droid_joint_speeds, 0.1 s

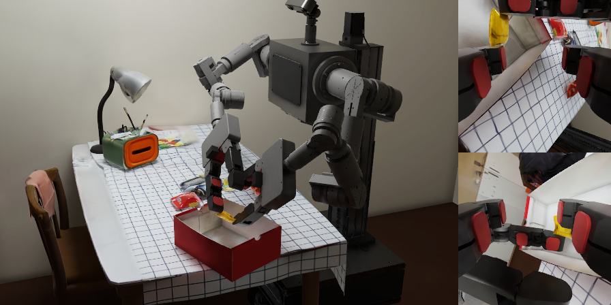R joints -24 110 11 -62 -125 -33 -111, 452 354 172, 23 86 -46, 34 -51 -79, 105. L joints -110 -70 65 -121 -79 124 -19, 385 306 121, 22 -71 -66, -35 -69 63, 106. Camera 943 1740 851, -32 -88 -34, -94 34 0

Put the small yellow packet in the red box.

[0.44, -0.49, 0.13, -0.55, 0.45, -0.52, 0.17, 0.00, -0.63, 0.37, 0.84, -0.06, -0.54, -0.31, -1.26, 0.00]
